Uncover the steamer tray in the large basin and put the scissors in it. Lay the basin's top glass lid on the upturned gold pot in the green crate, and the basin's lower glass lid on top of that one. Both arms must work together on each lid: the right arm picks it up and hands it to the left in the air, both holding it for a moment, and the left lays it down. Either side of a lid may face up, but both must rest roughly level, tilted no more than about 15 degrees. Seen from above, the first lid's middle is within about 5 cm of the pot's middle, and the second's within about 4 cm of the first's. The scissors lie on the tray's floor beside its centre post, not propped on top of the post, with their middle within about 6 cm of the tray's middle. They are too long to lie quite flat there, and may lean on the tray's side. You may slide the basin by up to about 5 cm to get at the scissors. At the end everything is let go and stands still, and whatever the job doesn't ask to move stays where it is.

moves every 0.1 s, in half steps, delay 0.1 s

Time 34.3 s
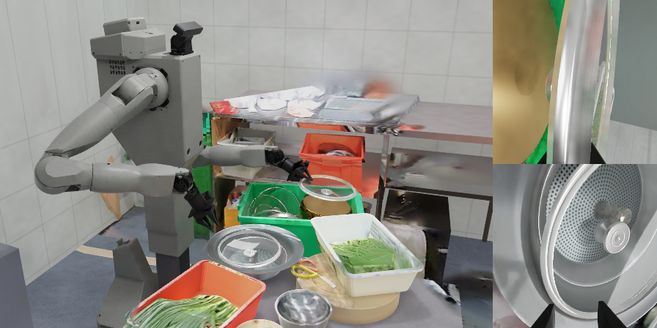C520 R469708644553585499584448489027e340643610 L571702740570535438528406479016e429694803 E500533

R497502492 L497532497
R497500492 L497526497
R497502492 L493524498
R497502492 L491522499
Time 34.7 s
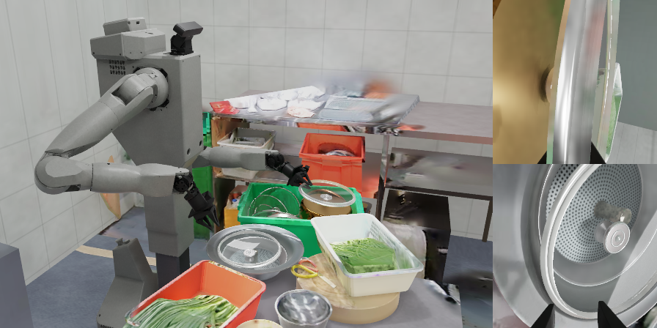C520 R469708644553585499584448489027e340643610 L571707740570536438529407478016e429694803 E500533

R497500492 L489524498
R497500492 L489526500
R497502492 L490528501504500505490
R497502492 L490528501506500506490
